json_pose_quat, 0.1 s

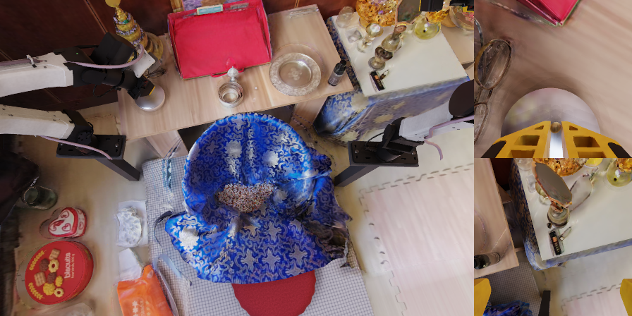R 278 -510 305, 46 0 -89, 0 -100 0, 94. L 185 282 74, 36 -36 -86, -70 -71 1, 6. Camera -298 -14 816, 32 1 -95, 3 -100 0
{"right": {"position": [0.278, -0.510, 0.305], "rotation": [0.001, 0.972, -0.002, 0.235], "gripper": 0.094}, "left": {"position": [0.185, 0.282, 0.074], "rotation": [0.104, 0.893, -0.364, 0.243], "gripper": 0.006}}

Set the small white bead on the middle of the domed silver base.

{"left": {"position": [0.185, 0.287, 0.066], "rotation": [0.096, 0.899, -0.362, 0.228], "gripper": 0.002}}
